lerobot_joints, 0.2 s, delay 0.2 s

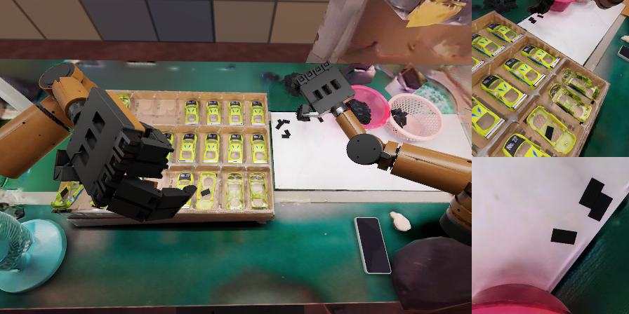R joints 148 -71 15 50 120 39 110, 725 -244 93, 25 -6 -97, -95 17 -26, 63, tips -96 -72 150, -113 -136 153, -89 -155 151, -37 -90 43, -19 -109 34. L joints -143 -57 -48 65 -159 -99 -58, 305 167 357, 1 -49 -87, -26 -84 47, 67, tips -95 70 152, -115 139 154, -91 159 152, -37 90 43, -19 109 34. Camera 180 44 776, 41 -4 -91, -3 -100 3
{"right_j1.pos": 148.0, "right_j2.pos": -71.5, "right_j3.pos": 14.6, "right_j4.pos": 50.3, "right_j5.pos": 120.0, "right_j6.pos": 39.0, "right_j7.pos": 109.8, "right_grip.pos": 42, "right_thumb_x.pos": -95.9, "right_thumb_y.pos": -72.4, "right_thumb_z.pos": 150.5, "right_index_x.pos": -112.7, "right_index_y.pos": -135.9, "right_index_z.pos": 153.0, "right_middle_x.pos": -88.6, "right_middle_y.pos": -155.0, "right_middle_z.pos": 151.5, "right_ring_x.pos": -36.9, "right_ring_y.pos": -90.2, "right_ring_z.pos": 43.2, "right_little_x.pos": -19.2, "right_little_y.pos": -109.3, "right_little_z.pos": 34.3, "left_j1.pos": -142.8, "left_j2.pos": -56.6, "left_j3.pos": -48.2, "left_j4.pos": 65.1, "left_j5.pos": -159.1, "left_j6.pos": -99.4, "left_j7.pos": -57.9, "left_grip.pos": 44, "left_thumb_x.pos": -95.4, "left_thumb_y.pos": 70.2, "left_thumb_z.pos": 152.4, "left_index_x.pos": -114.5, "left_index_y.pos": 139.5, "left_index_z.pos": 154.0, "left_middle_x.pos": -91.1, "left_middle_y.pos": 159.2, "left_middle_z.pos": 151.6, "left_ring_x.pos": -36.9, "left_ring_y.pos": 90.5, "left_ring_z.pos": 42.7, "left_little_x.pos": -18.7, "left_little_y.pos": 109.3, "left_little_z.pos": 34.3}

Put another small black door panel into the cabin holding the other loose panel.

{"right_j1.pos": 146.3, "right_j2.pos": -72.2, "right_j3.pos": 10.8, "right_j4.pos": 44.9, "right_j5.pos": 114.9, "right_j6.pos": 41.3, "right_j7.pos": 119.1, "right_grip.pos": 41, "right_thumb_x.pos": -95.6, "right_thumb_y.pos": -72.1, "right_thumb_z.pos": 150.7, "right_index_x.pos": -112.5, "right_index_y.pos": -135.7, "right_index_z.pos": 153.0, "right_middle_x.pos": -88.9, "right_middle_y.pos": -155.3, "right_middle_z.pos": 151.5, "right_ring_x.pos": -37.1, "right_ring_y.pos": -90.5, "right_ring_z.pos": 43.3, "right_little_x.pos": -19.3, "right_little_y.pos": -109.5, "right_little_z.pos": 34.6, "left_j1.pos": -142.8, "left_j2.pos": -56.6, "left_j3.pos": -48.2, "left_j4.pos": 65.1, "left_j5.pos": -159.1, "left_j6.pos": -99.4, "left_j7.pos": -57.9, "left_grip.pos": 44, "left_thumb_x.pos": -94.6, "left_thumb_y.pos": 70.7, "left_thumb_z.pos": 151.9, "left_index_x.pos": -115.2, "left_index_y.pos": 140.3, "left_index_z.pos": 153.9, "left_middle_x.pos": -91.3, "left_middle_y.pos": 159.5, "left_middle_z.pos": 151.7, "left_ring_x.pos": -36.8, "left_ring_y.pos": 90.5, "left_ring_z.pos": 43.0, "left_little_x.pos": -18.7, "left_little_y.pos": 109.4, "left_little_z.pos": 34.4}
